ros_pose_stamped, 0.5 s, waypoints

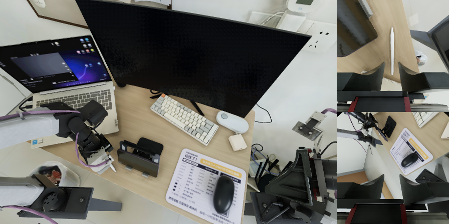R 36 -236 226, 23 75 -62, 33 -66 -68, 49. L 165 280 28, -22 -22 -95, -71 70 0, 43. Camera -23 3 626, 54 3 -84, 3 -100 -1
right_pose: {position: {x: 0.0355, y: -0.2361, z: 0.2256}, orientation: {x: -0.893, y: -0.105, z: -0.176, w: 0.401}}
right_gripper: {position: 0.0488}
left_pose: {position: {x: 0.1649, y: 0.2803, z: 0.0285}, orientation: {x: 0.383, y: -0.910, z: 0.059, w: 0.145}}
left_gripper: {position: 0.0433}

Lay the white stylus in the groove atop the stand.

right_pose: {position: {x: 0.0358, y: -0.2360, z: 0.2256}, orientation: {x: -0.893, y: -0.105, z: -0.177, w: 0.401}}
right_gripper: {position: 0.0486}
left_pose: {position: {x: 0.1617, y: 0.2793, z: 0.0166}, orientation: {x: 0.380, y: -0.911, z: 0.056, w: 0.149}}
left_gripper: {position: 0.0432}
